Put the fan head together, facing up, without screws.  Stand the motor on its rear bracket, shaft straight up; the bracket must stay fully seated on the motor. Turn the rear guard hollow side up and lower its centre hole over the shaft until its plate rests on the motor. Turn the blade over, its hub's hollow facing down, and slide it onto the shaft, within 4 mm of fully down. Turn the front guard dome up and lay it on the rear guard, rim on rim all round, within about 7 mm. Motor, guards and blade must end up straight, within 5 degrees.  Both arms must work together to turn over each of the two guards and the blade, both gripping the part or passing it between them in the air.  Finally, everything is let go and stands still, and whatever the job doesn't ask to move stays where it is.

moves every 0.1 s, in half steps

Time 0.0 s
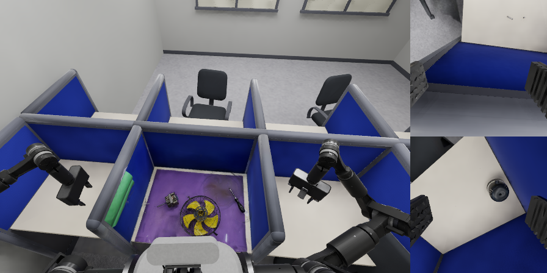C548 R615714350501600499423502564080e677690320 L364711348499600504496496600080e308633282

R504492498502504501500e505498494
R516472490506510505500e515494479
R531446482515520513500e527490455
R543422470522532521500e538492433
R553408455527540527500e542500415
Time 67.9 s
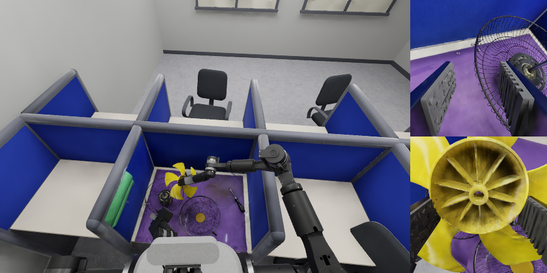C548 R468762397443577530579541545067e580660361 L427790357448560561554468578035e420779247

R443362572543480533490e504434483
R449360552541478532490e504436483
R456362531538474529490e504440480
R463372511534474525490e504444480
R472386500529476521490e504452480
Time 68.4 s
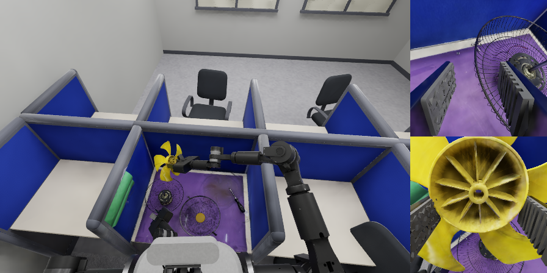C548 R455726406417544535553539575067e581645356 L427790357448560561554468578035e420779247

R479402491524478518490e501454480
R484424484521480512490e509470486
R490442487512484510490e506478489
R496468492507492504490e501484493
R498488499e500494497
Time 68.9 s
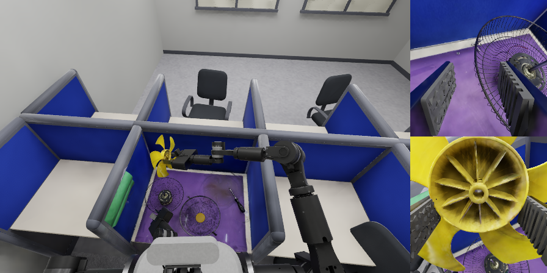C548 R452711403409532528538533586067e582638353 L427790357448560561554468578035e419779247

hold
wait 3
L503500503501500498500e500500500
L509502508505502494500e498500499
L519504518510502488500e497500497
L528506526513502482500e497500497
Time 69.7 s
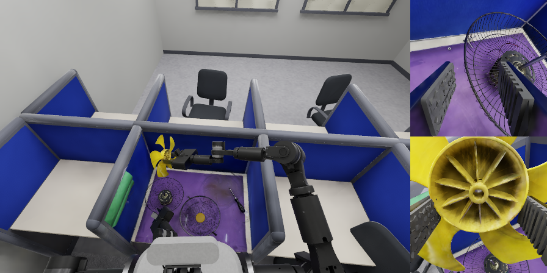C548 R452710403409532528538532587067e582638353 L430791360453560565552459575035e419779247

L538506532518504476500e494502495
L546506536521506468500e489502494
L552504538522506461500e488502493
L559498539524504455500e489502494
L566492539525502451500e491502492
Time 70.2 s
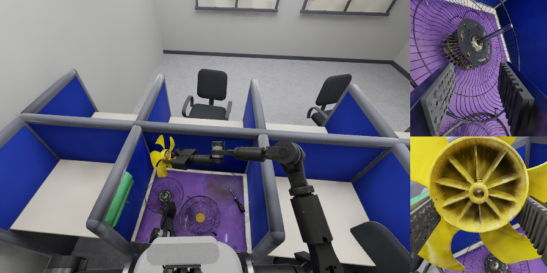C548 R452710403409532528538532587067e582638353 L446790371479556580533427560035e417779245

L570486538526502444500e491502492
L573478534525502438500e486502491
L569468529522502433500e485502490
L565456525522502427500e485502490
L556446520521500424500e485502487
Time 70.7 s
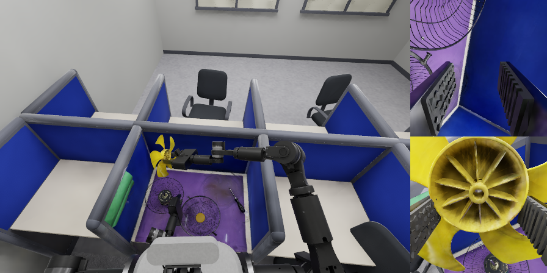C548 R452710403409532528538532587067e582638353 L466780380513537592476411539035e413780243

L547436516518500422500e485500487
L535428511518502419500e483500489
L520420507516502418500e483500489
L506418502514502418500e485500490
L490414500512502419500e485500490
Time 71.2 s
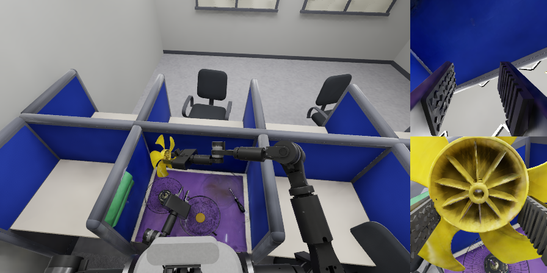C548 R452710403409532528538532587067e582638353 L473757382532501595417452528035e409780240

L474416497513502422500e485500490
L461420494513502425500e485500490
L452426492512504429500e486500491
L445432491512504432500e488500493
L441440490513504438500e489500491
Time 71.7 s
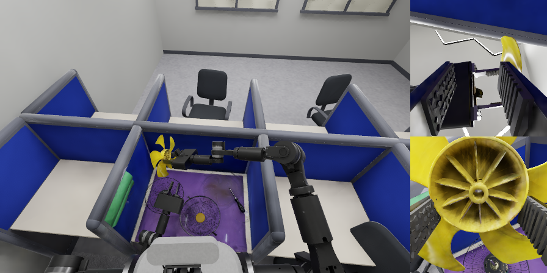C548 R452711403409532528538532587067e582638353 L461735379524468592406515530035e406780238

L439450489511504446500e488500493
L442458488510502454500e489500494
L448466488509502461500e492500494
L459478490509502471500e494500495
L468484492507500480500e495500496
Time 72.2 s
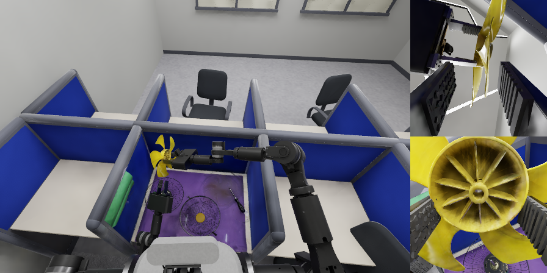C548 R452711403409532528538532587067e582638353 L448724376511452587419546535035e404780237

L483492496502500488500e497500497
L493498499e498500499
hold
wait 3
L501484527e503506531
L497452576499502504500e512514586
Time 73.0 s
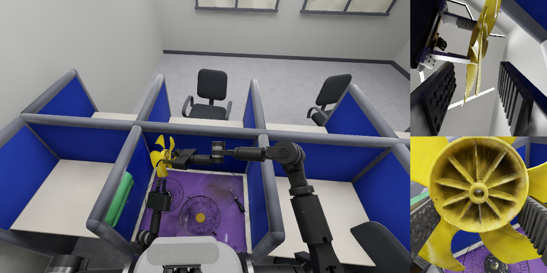C548 R452711403409532528538532587067e582638353 L446723381510453588420549535035e404780240

L496440583e515512595
L495460540e509506552
L499486507
hold
hold
hold
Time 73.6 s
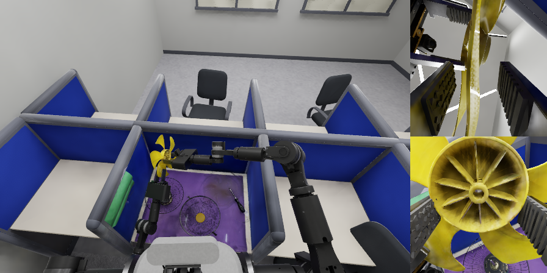C548 R452711403409532528538532587067e582638353 L445716388511452587420548536035e405782251

L500500500502500501465
L500500500502500501465
L500500500500500500483
L500500500500500500494
L500500500500500500494
L502500501500500500494
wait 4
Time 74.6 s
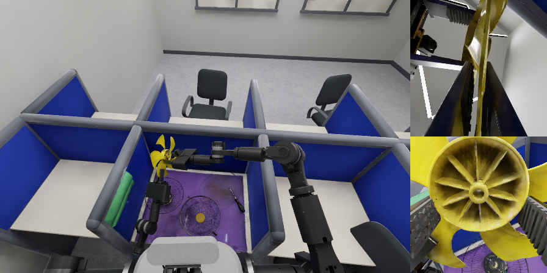C548 R452711403409532528538532587067e582637353 L445716389511452587419547536006e405782251

R500498500500500500514
R500500500500500500514
R500500500500498500510
hold
hold
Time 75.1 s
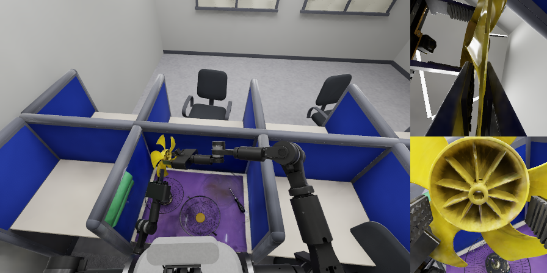C548 R452711403409532527538534586080e581637353 L445716389511452587419547536005e405782251

hold
hold
hold
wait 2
R526492493e531494500
R575474479e579472490
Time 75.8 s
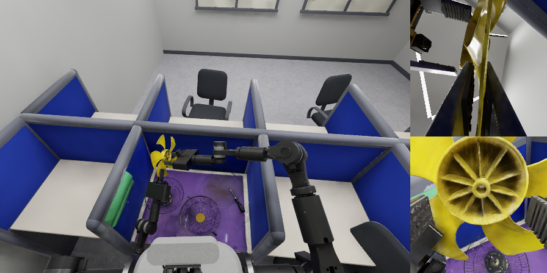C548 R456710401409532527537533587080e584636352 L445716389511452587419547536005e405782251

R585466479e585466482
R546478494e546482489
R512492502
hold
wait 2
R503594474505494478500e467512509
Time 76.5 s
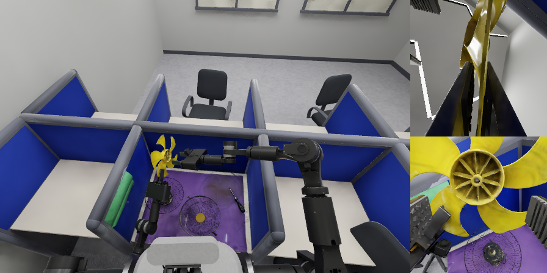C548 R465709399410534527538530587080e592632351 L445716389511452587419547536005e405782251

R526754425516480437500e402530515
R521694437510484454500e421522510
R521632447506484468500e435518503
R519582474505490478500e462510502
R502528486501496493500
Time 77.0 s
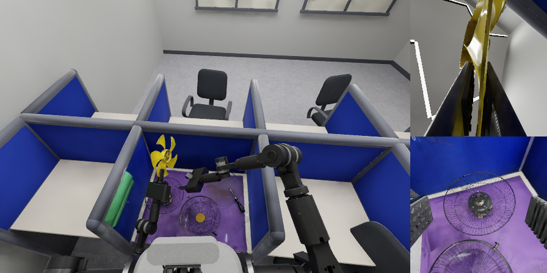C548 R471748387423561521534511593080e577637352 L445716389511452587419547536005e405782251

hold
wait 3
L498502499e498500499
L498508499498498506495e497500495
L497516500497494513495e496500492
L497526500497490519495e496500489
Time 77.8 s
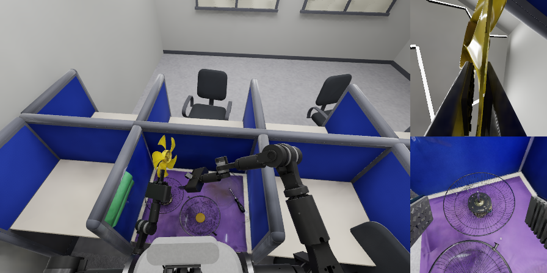C548 R471748387423560521534511593080e577637352 L445718389512454588415541533005e404782250

L496534499496488523495e494500485
L496540499495488527495e491498482
L493546499495486535495e491498480
L491552498495484537495e489498475
L491558495495484540495e488498474
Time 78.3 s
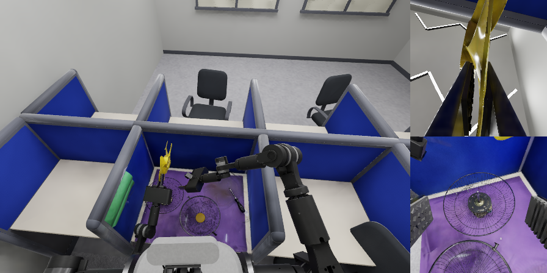C548 R471748387423560521534511593080e577637352 L444730388512461591403513519005e402782245

L491562492494484545495e486496473
L489564491492482548495e487496471
L488566490493484549495e487496471
L489568488493486549495e486494470
L486570486493486552495e486494470
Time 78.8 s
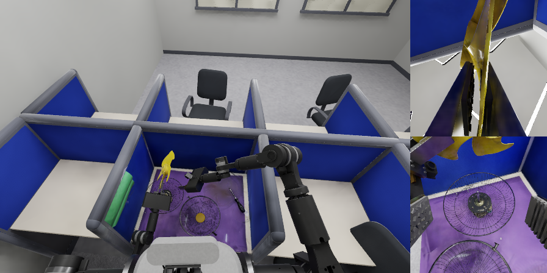C548 R471748387423560521534511593080e577637352 L441747386513472595406466503005e399780237

L487570484493488552495e486494470
L486568483493488552495e486492470
L487566481493490549495e487492471
L485564480493492549495e487492471
L485560480494492547495e486492473
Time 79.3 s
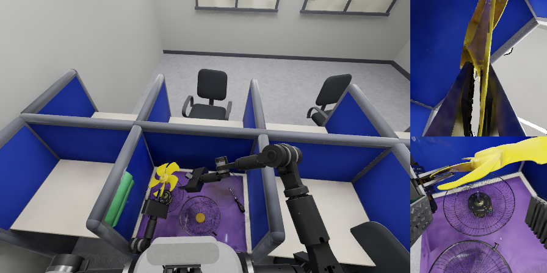C548 R471748387423560521534511593080e577637352 L437764382514484598434425497005e395778230

L487556479494494545495e488492474
L490554481495496540495e489492475
L490548481496496539495e491492480
L490542481496498533495e490494481
L490534484497498526495e491494482
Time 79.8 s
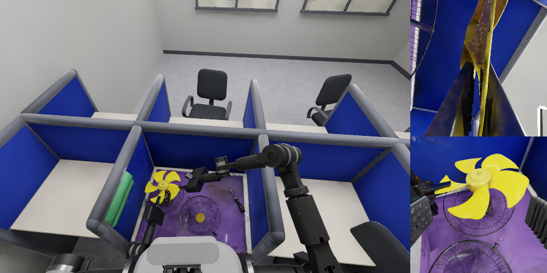C548 R471748387423560521534511593080e577637352 L435776377514493599466406498005e393777224

L492528488498498522495e495496488
L495522491497500516495e496496492
L497512495498500509495e497498495
L498504499e498500499
hold
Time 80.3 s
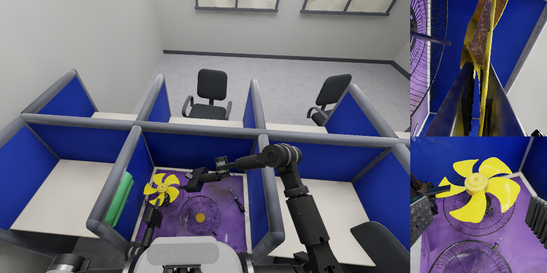C548 R471748387423560521534511593080e577637352 L433780375514496599476403500005e392776223

hold
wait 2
L503506497e501500498
L507518495e500500500
L507522495501500498495e499500502
L504512498e499500502
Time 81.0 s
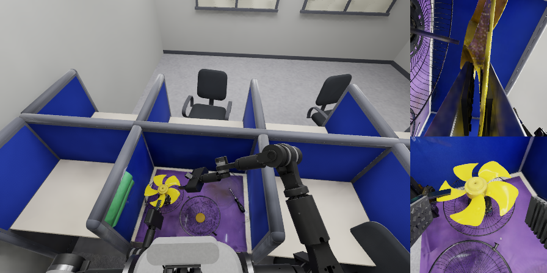C548 R471748387423560521534511593080e577637352 L434784374514496599475403499005e392776222

hold
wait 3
L497502500
L497502500
L496502502
hold
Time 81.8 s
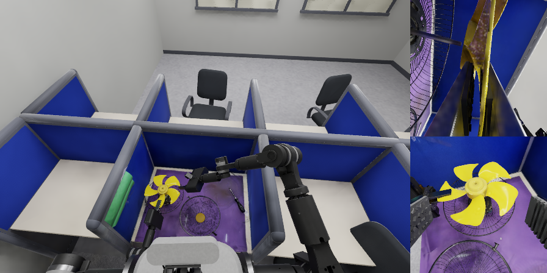C548 R471748387423560521534511593080e577637352 L434784375514496599475403499005e391776223

hold
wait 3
L500502500502500501495
L498504499
L498506499
L500504500
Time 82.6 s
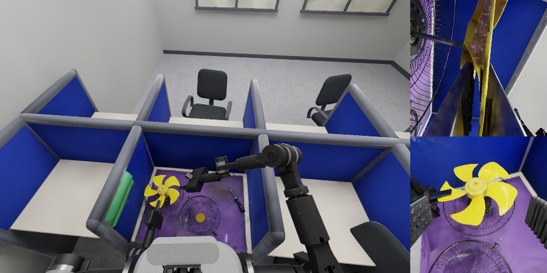C548 R471748387423560521534511593080e577637352 L433785374514495599476403499005e390776223

L501504498
L501504498
L500506500
L500506500
L500504500
